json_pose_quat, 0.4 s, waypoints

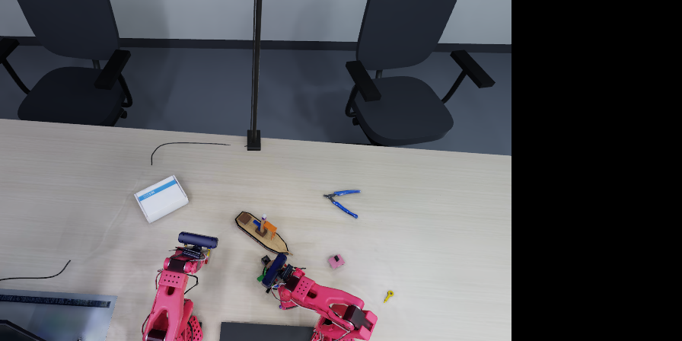R 67 -73 33, 0 -2 -100, 97 25 -1, 15. L 163 176 93, 48 -4 -88, -10 -99 -1, 12. Camera -105 24 878, 57 0 -82, 4 -100 3
{"right": {"position": [0.067, -0.073, 0.033], "rotation": [0.006, 0.613, 0.790, -0.008], "gripper": 0.015}, "left": {"position": [0.163, 0.176, 0.093], "rotation": [0.006, 0.968, -0.051, 0.246], "gripper": 0.012}}

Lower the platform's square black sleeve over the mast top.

{"right": {"position": [0.122, -0.102, 0.073], "rotation": [0.014, 0.746, 0.655, 0.119]}, "left": {"position": [0.188, 0.128, 0.093], "rotation": [0.040, 0.942, -0.142, 0.301], "gripper": 0.011}}
